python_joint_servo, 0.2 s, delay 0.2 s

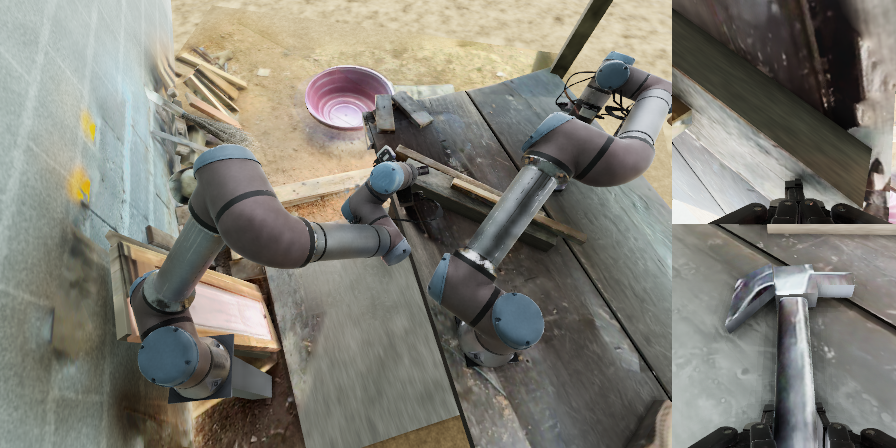R joints 45 -26 34 -67 -93 -5, 594 -814 19, -39 32 -87, 63 78 0, 35. L joints 23 -48 92 -175 -72 -59, 511 -275 82, 54 -46 -71, 16 88 -44, 0. Camera -152 18 1019, 47 -3 -88, -10 -100 -2
right.servo_j([0.783, -0.455, 0.590, -1.173, -1.620, -0.081])
right.gripper.move(0.035)
left.servo_j([0.396, -0.839, 1.614, -3.060, -1.253, -1.023])
left.gripper.move(0.000)

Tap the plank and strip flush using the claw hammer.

right.servo_j([0.726, -0.609, 0.787, -1.247, -1.657, -0.136])
right.gripper.move(0.000)
left.servo_j([0.396, -0.835, 1.613, -3.058, -1.254, -1.023])
